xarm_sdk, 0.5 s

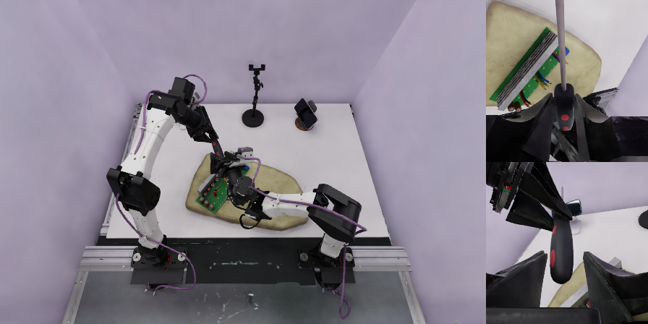R 304 80 243, 93 33 13, 35 -85 -40, 47. L 369 111 260, 31 -43 -85, 24 -83 51, 24. Camera -157 3 970, 51 0 -86, 0 -100 0
right.set_servo_cartesian([304.1, 80.3, 243.3, -72.2, -65.3, -86.7])
right.set_gripper_position(462)
left.set_servo_cartesian([368.7, 110.7, 260.3, 149.2, -8.8, 21.1])
left.set_gripper_position(236)

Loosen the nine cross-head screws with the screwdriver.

right.set_servo_cartesian([321.7, 89.9, 245.5, -72.1, -64.8, -85.8])
right.set_gripper_position(454)
left.set_servo_cartesian([368.8, 110.6, 260.4, 149.3, -8.8, 21.1])
left.set_gripper_position(0)
